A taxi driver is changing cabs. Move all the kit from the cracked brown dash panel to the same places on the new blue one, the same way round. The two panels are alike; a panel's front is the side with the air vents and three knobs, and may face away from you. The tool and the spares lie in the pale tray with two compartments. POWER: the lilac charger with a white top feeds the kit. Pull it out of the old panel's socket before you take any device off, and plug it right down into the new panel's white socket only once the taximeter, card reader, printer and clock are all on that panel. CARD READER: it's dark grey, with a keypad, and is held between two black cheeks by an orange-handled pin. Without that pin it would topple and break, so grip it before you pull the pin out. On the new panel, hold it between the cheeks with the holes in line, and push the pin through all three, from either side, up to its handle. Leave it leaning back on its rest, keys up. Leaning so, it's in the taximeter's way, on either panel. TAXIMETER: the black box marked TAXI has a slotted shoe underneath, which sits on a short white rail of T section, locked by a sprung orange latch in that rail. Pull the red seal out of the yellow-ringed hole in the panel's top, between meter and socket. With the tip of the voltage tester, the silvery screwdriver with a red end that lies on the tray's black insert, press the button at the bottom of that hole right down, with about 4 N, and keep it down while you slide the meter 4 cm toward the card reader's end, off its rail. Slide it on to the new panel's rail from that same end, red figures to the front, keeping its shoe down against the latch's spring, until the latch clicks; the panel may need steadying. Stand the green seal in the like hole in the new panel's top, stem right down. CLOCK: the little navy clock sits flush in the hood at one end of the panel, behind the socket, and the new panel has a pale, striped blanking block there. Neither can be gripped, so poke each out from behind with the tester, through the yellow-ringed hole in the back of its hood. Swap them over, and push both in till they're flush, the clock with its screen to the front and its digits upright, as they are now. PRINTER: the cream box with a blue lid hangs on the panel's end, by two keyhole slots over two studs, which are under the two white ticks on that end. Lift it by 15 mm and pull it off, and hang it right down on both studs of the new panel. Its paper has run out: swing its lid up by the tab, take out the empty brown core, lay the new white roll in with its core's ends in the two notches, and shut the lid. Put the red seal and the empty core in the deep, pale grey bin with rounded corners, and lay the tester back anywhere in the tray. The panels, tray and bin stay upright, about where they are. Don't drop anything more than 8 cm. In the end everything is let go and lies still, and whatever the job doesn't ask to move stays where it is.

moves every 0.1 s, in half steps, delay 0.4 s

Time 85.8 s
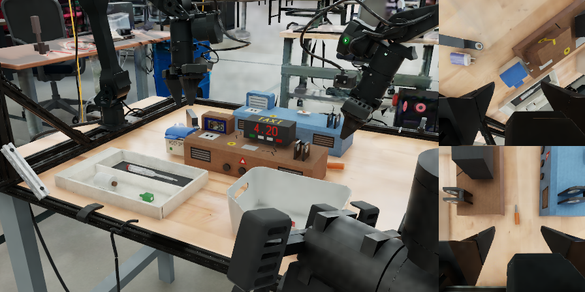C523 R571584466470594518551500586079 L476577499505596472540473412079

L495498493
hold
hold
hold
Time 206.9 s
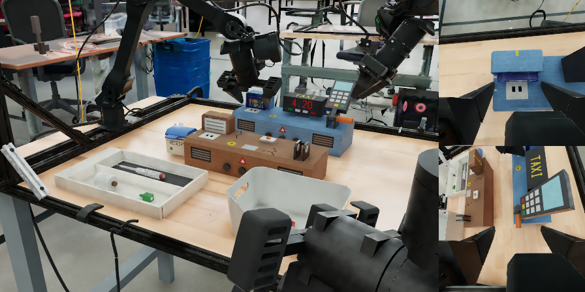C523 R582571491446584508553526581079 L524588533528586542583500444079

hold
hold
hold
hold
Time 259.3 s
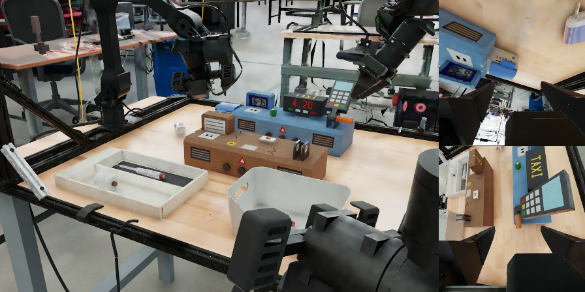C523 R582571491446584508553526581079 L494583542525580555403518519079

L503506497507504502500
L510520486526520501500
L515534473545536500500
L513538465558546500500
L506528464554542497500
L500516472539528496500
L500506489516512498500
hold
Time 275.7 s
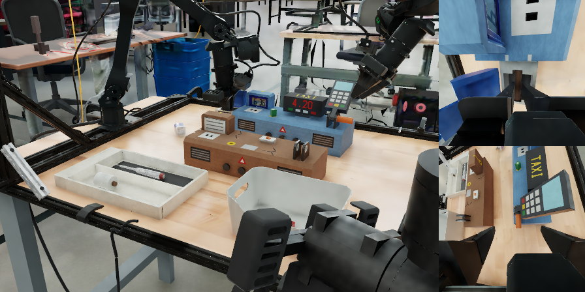C523 R582571491446584508553526581079 L506598548512599511446515417010

L499468503
L501468502
L499480503
L501480502
L501476502
L500476500
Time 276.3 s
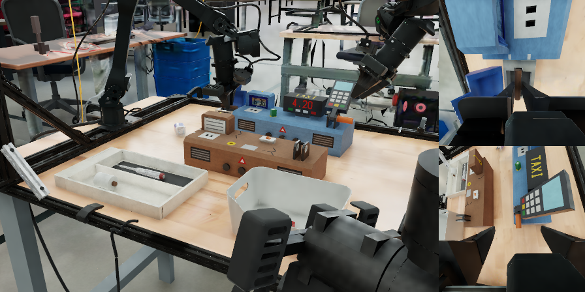C523 R582571491446584508553526581079 L506593548512599511446515417010

L498474501
L497472499
L497470499
L497470499
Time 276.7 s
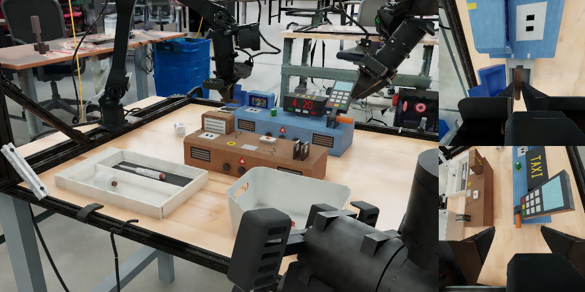C523 R582571491446584508553526581079 L506589549512599511446515417010

L499468498
L499470498
L499472498
L497472499
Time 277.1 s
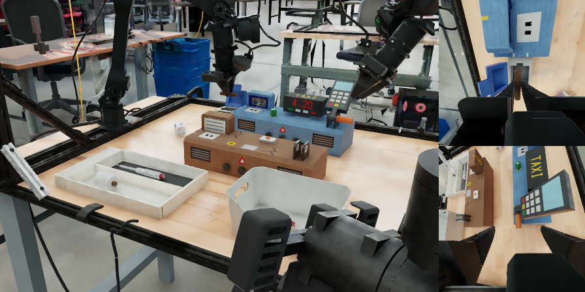C523 R582571491446584508553526581079 L506584549512599511446515417010

L497468499
L497468499
L497470499
L499472498
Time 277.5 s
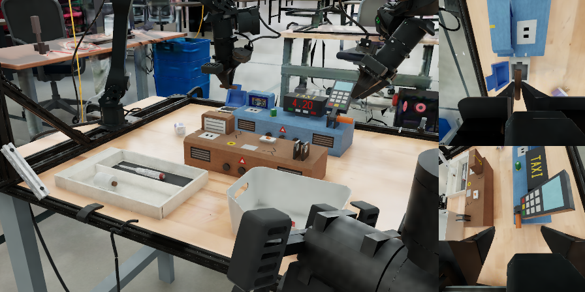C523 R582571491446584508553526581079 L506578548512599511445515418010

L500482500
L500492500
hold
hold
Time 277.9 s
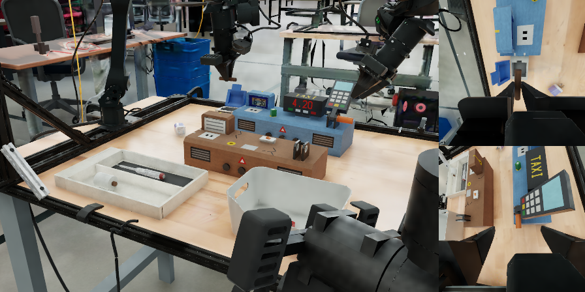C523 R582571491446584508553526581079 L505572548512599511445515418010

L503500497
L510500492500510500491
L518502485501522502491
L526504473501532504491
L533506464502542506491
L538510458501550508491
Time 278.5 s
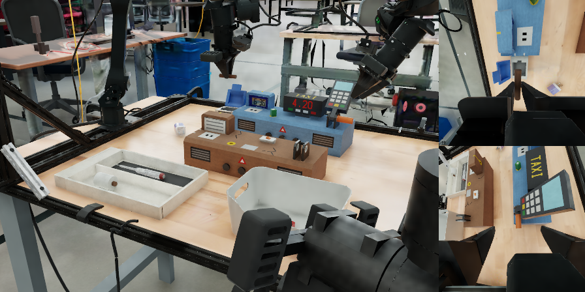C523 R582571491446584508553526581079 L505570548512599511445515418010

L539514451501558508491
L543516443503564507491
L544518436503566507491
L542520431503570507491
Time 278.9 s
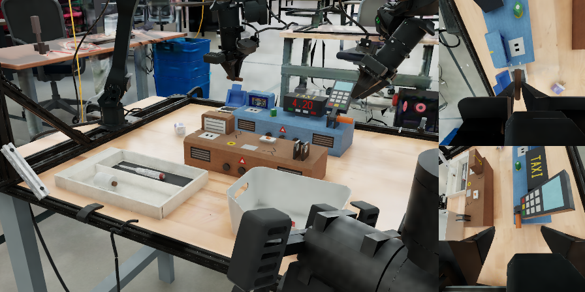C523 R582571491446584508553526581079 L511571542511599509427514434010

L539526428501572508491
L536528425501572508491
L531530424501570508491
L525532424502568506491
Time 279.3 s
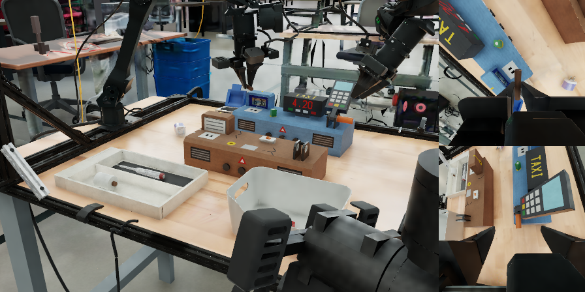C523 R582571491446584508553526581079 L520575530508600505404510472010

L521532426500566506491
L517530432500562504491
L511528438500554504491
L505526447500546504491
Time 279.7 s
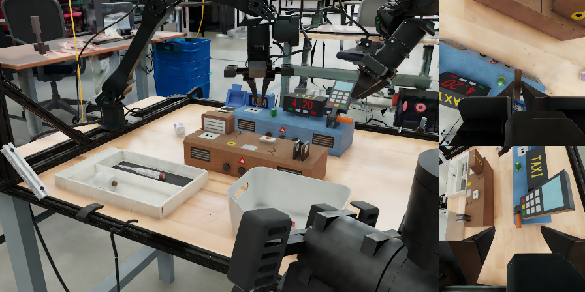C523 R582571491446584508553526581079 L527581515504600502402504521010

L505520456499538503491
L502516467499528503491
L501510480501516502491
L500504494500506500491
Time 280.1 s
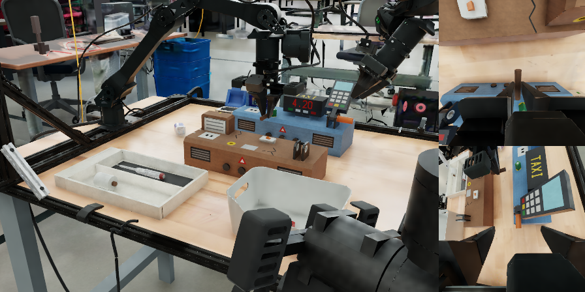C523 R582571491446584508553526581079 L530587502501600500419501559010

hold
hold
hold
hold
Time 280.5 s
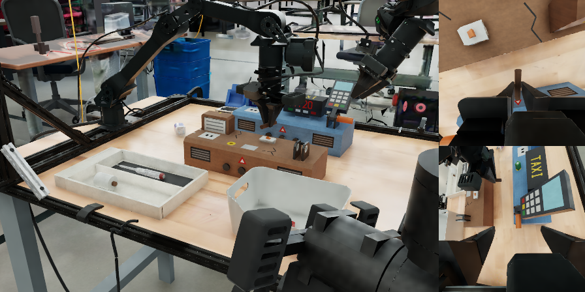C523 R582571491446584508553526581079 L530590495500600500430500572010

hold
L502512499
L502524499
L500530500
L500532500
L502530499
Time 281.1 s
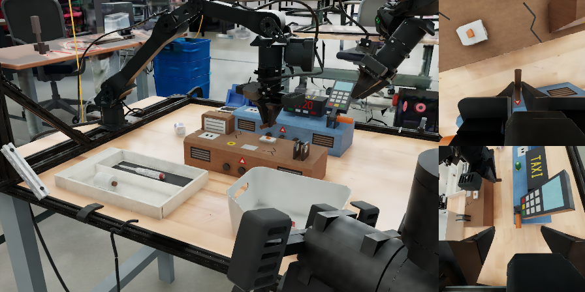C523 R582571491446584508553526581079 L530590496500600499430500571010

L502524499
L500526500
L501528502
L502530499
